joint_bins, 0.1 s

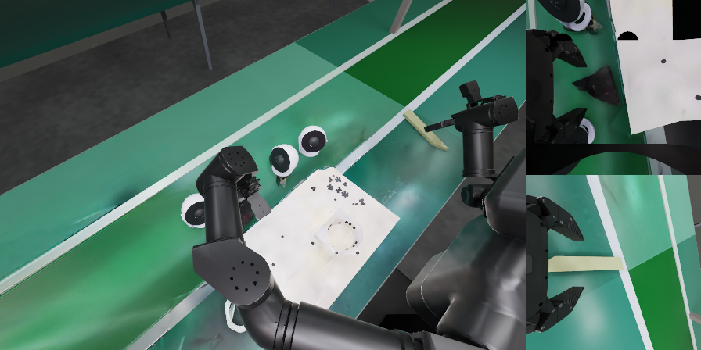R joints 3 -21 -52 -110 60 75 92, 263 -672 44, 46 -18 -87, -37 -93 0, 108. L joints -85 32 -88 -61 -48 -60 -50, 560 190 38, 25 -6 -97, 15 99 -2, 100. Camera 232 367 807, 39 -35 -85, -67 -75 0

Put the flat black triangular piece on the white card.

128 128 128 128 128 128 128 255 129 127 127 129 125 129 131 236
